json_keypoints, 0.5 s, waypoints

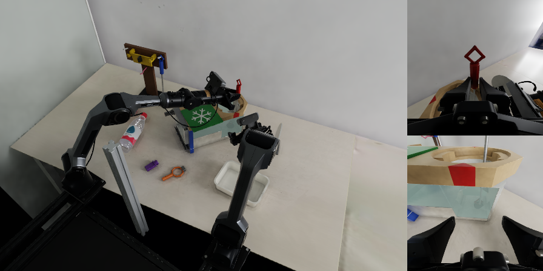R 476 -172 75, 56 65 -52, 77 -64 1, 99. L 515 -124 233, 75 -60 -27, -62 -78 3, 17. Camera -352 -370 993, 60 27 -75, 41 -91 0
{"right": {"points": [409.3, -250.7, 137.0, 430.3, -134.2, 74.2, 521.6, -210.6, 75.9]}, "left": {"points": [424.4, -51.4, 265.2, 503.2, -138.4, 233.9, 525.9, -109.6, 232.7]}}

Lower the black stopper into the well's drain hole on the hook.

{"right": {"points": [409.3, -250.8, 136.9, 430.2, -134.2, 74.2, 521.8, -210.8, 75.9]}, "left": {"points": [400.4, 0.0, 402.1, 488.8, -79.5, 383.2, 500.9, -63.5, 383.3]}}
